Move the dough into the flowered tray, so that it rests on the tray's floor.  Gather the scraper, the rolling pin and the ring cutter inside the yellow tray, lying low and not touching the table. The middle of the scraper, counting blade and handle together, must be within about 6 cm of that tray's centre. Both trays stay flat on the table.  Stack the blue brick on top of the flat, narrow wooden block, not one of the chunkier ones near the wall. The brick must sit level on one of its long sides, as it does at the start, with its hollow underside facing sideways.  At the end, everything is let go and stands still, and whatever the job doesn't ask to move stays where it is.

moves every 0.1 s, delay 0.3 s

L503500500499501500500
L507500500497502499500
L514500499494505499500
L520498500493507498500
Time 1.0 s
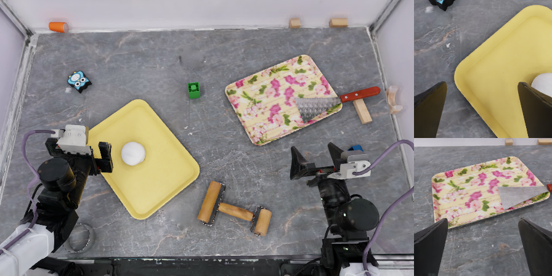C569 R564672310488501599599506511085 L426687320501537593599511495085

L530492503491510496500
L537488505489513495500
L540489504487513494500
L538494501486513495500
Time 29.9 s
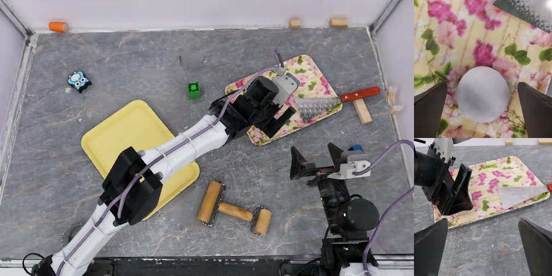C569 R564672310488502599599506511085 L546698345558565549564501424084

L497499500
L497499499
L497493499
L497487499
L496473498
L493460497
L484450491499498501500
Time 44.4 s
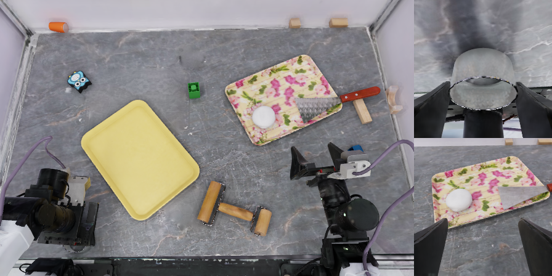C569 R564672310488502599599506511085 L419703260501600499600499493072

L500500501500500500460
hold
hold
hold
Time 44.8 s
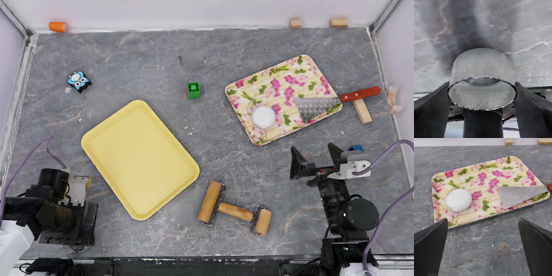C569 R564672310488502599599506511085 L419703260501600499600499492069

hold
L499494501
L500489500
L501476501
L502464503
L509455510502502500490
L515453512501505500490
L525462514499509501490
L530471516497512501490
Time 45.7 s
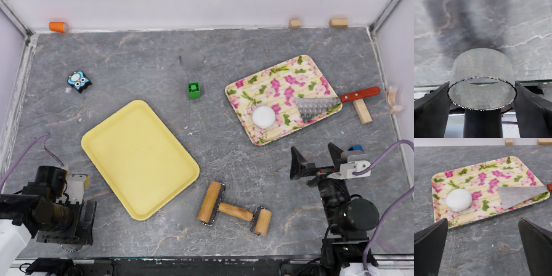C569 R564672310488502599599506511085 L419698262501600500600499492069

L527480515497510502490
L528486519499510501490
L529489523501511501490
L532491526502513501490
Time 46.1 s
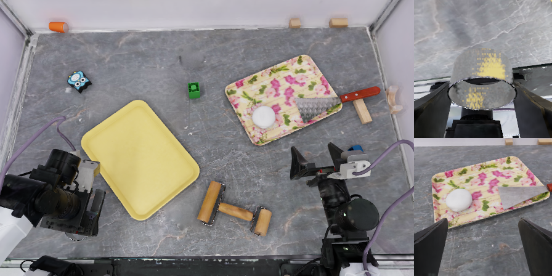C569 R564672310488502599599506511085 L427688268501600500598499479069

L535492530502514500490
L536492534504514500490
L536492535505514499490
L537492535505516499490
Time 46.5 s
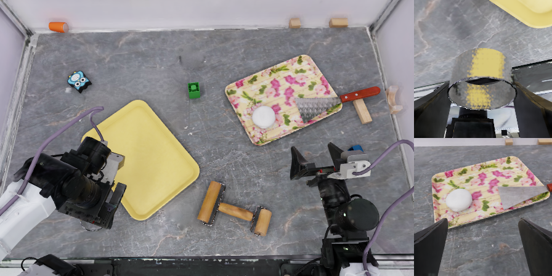C569 R564672310488502599599506511085 L436687273499600496594499465069

L537492534505517499490
L535492534504518499490
L536492534504519499490
L535492534504519500490
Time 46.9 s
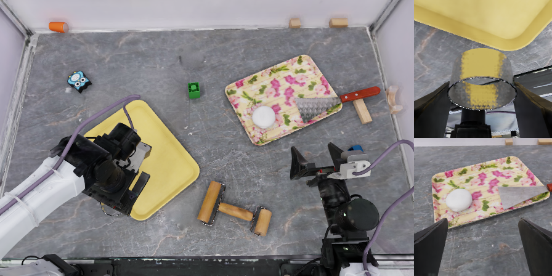C569 R564672310488502599599506511085 L448687281499600497588499453069

L535492533503519500490
L534493531503520500490
L532494530502520501490
L529494526502519501490
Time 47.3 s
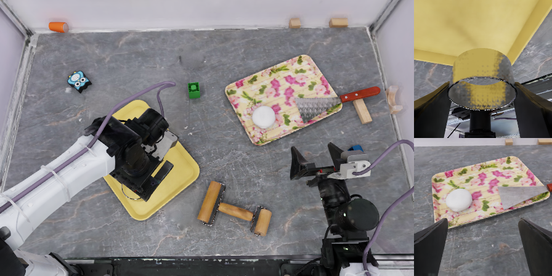C569 R564672310488502599599506511085 L460687291500600498580499440069

L518494518501515502490
L513496514501511502490
L510497511501507502490
L512497513501506501490
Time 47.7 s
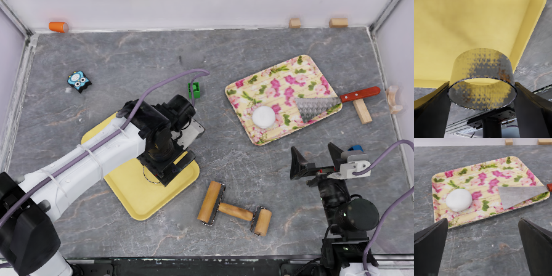C569 R564672310488502599599506511085 L471688300501600500569499428069

L512498512502505501490
L509497510502505501490
L507497508502504501490
L505497507502504501490
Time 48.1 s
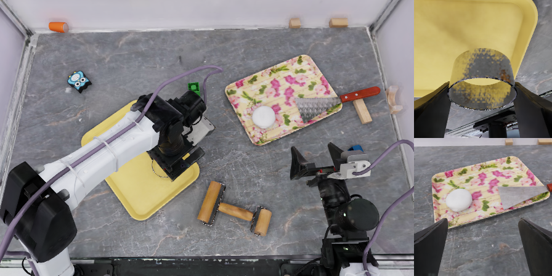C569 R564672310488502599599506511085 L476689304501600499566499425069

L505499507502503501490
L505499507502503501490
L505499508502503501490
L505497507502503500490
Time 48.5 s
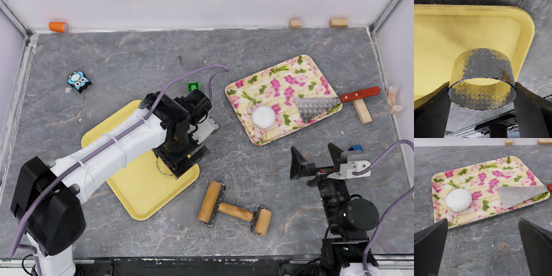C569 R564672310488502599599506511085 L478691305500600499565499424069

L503494506503503500490
L502493505503503500490
L502492505503503500490
L502492505503503500490
